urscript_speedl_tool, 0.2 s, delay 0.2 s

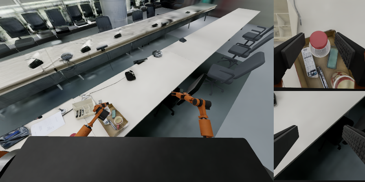R 399 746 564, 0 65 76, 100 3 -2, 73. L -336 815 455, -21 81 54, 93 0 36, 53. Base. Camera 1043, 0 79 61, 100 0 0

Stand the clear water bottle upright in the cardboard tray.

speedl(in_tool([0.000, 0.000, 0.000, 0.00, 0.00, 0.00]), a=5) # right
rq_move(0) # right
speedl(in_tool([0.050, -0.005, -0.152, 0.01, -0.02, 0.01]), a=5) # left
rq_move(65) # left
set_base([0.000, 0.000, 0.00])
